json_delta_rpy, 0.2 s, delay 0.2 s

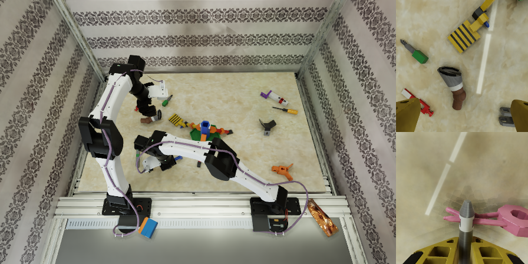R 194 147 27, 11 -4 -99, 90 42 9, 9. L 400 205 195, 15 -26 -95, -98 -12 -12, 80. Camera -173 -11 966, 49 2 -87, 0 -100 -2

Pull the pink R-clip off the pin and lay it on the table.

{"right": {"position": {"x": 0.4, "y": 0.2, "z": 8.4}, "rotation": {"roll": 0.2, "pitch": -0.1, "yaw": 0.0}, "grip": 0.00}, "left": {"grip": 0.87}}
